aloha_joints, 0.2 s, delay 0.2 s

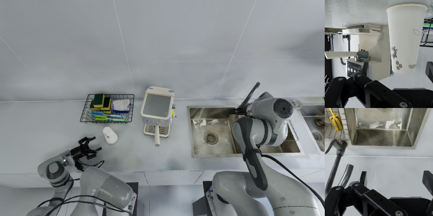R joints -4 -64 -7 -161 -3 126 -8, 349 -364 395, 50 0 -87, -2 100 -1, 88. L joints -27 -81 116 -146 17 122 109, 307 466 106, 57 -80 -20, 81 58 0, 88. Camera -135 48 1194, 54 0 -84, -2 -100 -1
[-0.475, -1.414, 2.026, -2.554, 0.303, 2.132, 1.910, 1.00, -0.064, -1.117, -0.126, -2.806, -0.058, 2.208, -0.132, 1.00]

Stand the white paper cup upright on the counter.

[-0.506, -1.448, 2.109, -2.658, 0.295, 2.412, 1.925, 1.00, -0.064, -1.117, -0.126, -2.806, -0.058, 2.208, -0.132, 1.00]
